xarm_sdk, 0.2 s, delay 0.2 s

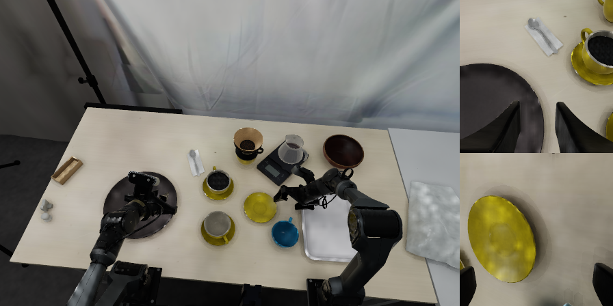R 302 -177 71, 0 53 -85, 1 -85 -53, 99. L 236 257 191, 72 -15 -67, -20 -98 0, 29. Camera -137 15 1023, 56 3 -83, 8 -100 2
right.set_servo_cartesian([301.7, -177.0, 70.6, -148.2, -0.5, 0.6])
right.set_gripper_position(840)
left.set_servo_cartesian([236.3, 257.4, 190.8, 179.8, -47.7, -11.3])
left.set_gripper_position(250)

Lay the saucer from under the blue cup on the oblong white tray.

right.set_gripper_position(214)
left.set_servo_cartesian([236.2, 257.4, 190.7, 179.8, -47.6, -11.3])
left.set_gripper_position(253)
